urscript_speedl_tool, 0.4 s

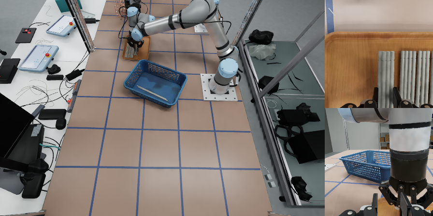R -148 866 1209, 21 14 -97, -98 5 -21, 35. L -176 982 1095, 0 100 -7, -100 0 4, 23. Camera 1024, 4 87 48, 100 -4 0

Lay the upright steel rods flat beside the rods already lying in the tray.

speedl(in_tool([0.000, 0.000, 0.000, 0.00, 0.00, 0.00]), a=5) # right
rq_move(150) # right
speedl(in_tool([-0.001, 0.018, 0.020, 0.00, 0.00, 0.01]), a=5) # left
rq_move(254) # left
